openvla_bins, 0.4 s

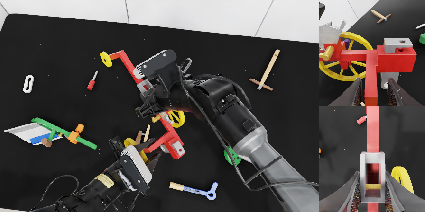R -21 -28 667, -50 -6 86, 75 -52 40, 23. L -14 96 666, 63 -46 62, 52 85 9, 28. Camera 800, 0 -36 -93

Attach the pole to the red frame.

128 128 128 128 128 128 0 132 125 132 128 128 128 72
